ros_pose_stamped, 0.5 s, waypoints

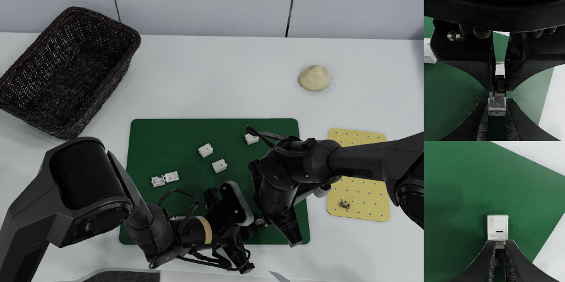R 203 -102 33, 1 0 -100, -91 -41 -1, 10. L 193 -74 17, 34 -74 -58, -91 -42 0, 15. Camera -120 -2 866, 50 1 -86, 1 -100 -1
right_pose: {position: {x: 0.2033, y: -0.1016, z: 0.0332}, orientation: {x: -0.839, y: 0.544, z: -0.005, w: 0.003}}
right_gripper: {position: 0.0098}
left_pose: {position: {x: 0.1930, y: -0.0745, z: 0.0173}, orientation: {x: 0.748, y: -0.482, z: 0.385, w: 0.245}}
left_gripper: {position: 0.0151}

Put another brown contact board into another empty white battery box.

right_pose: {position: {x: 0.2021, y: -0.0945, z: 0.0300}, orientation: {x: -0.839, y: 0.545, z: -0.005, w: 0.007}}
right_gripper: {position: 0.0052}
left_gripper: {position: 0.0119}
